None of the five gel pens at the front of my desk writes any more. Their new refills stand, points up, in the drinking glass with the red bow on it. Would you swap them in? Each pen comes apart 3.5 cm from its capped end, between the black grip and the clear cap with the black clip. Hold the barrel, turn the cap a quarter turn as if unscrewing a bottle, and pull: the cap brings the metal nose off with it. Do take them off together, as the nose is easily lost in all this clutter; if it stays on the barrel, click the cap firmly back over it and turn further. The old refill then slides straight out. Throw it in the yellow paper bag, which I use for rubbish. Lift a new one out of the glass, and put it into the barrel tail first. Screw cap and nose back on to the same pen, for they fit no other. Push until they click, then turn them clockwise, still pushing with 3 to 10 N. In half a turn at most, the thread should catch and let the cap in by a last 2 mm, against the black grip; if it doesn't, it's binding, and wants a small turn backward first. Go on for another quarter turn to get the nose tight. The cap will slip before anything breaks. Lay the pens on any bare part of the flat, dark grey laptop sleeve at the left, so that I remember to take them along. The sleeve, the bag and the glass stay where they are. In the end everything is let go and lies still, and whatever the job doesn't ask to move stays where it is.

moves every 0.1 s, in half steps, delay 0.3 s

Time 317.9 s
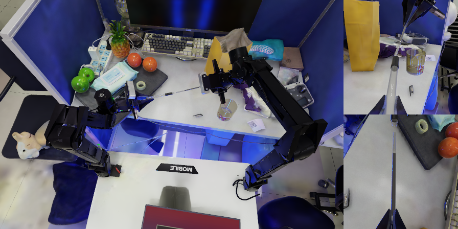C562 R533671374437574524477453585001 L484679365597499525525498403008

R496504500497494512499
R492502497497494510499
R488498495499496506499
R490496497
R494496497
R496496498
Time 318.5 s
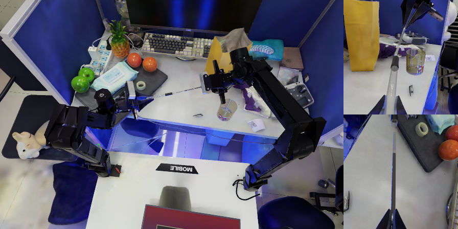C562 R533672374434572523478453585001 L484679365597499525525498403008

R496496498
R496496496
R496496498
hold
hold
